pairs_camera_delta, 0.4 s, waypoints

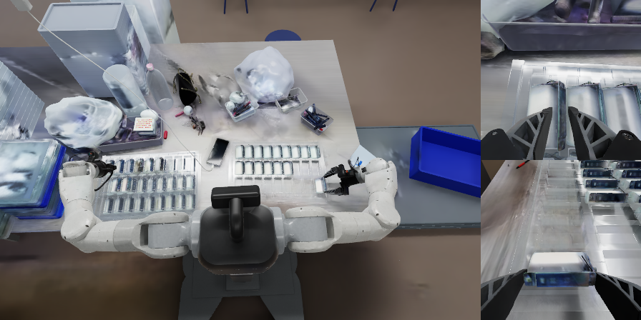R 415 118 1270, -71 31 63, 1 -89 46, 72. L -632 35 1284, 6 -10 99, 99 -9 -7, 18. Camera 1232, -2 -46 -89

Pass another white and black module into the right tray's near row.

R: position x=-3 y=+1 z=+3 rotation rx=+0.2 ry=-0.1 rz=-0.4 grip=+7 | L: position x=+1 y=+3 z=+3 rotation rx=-0.4 ry=+0.2 rz=-0.2 grip=-18
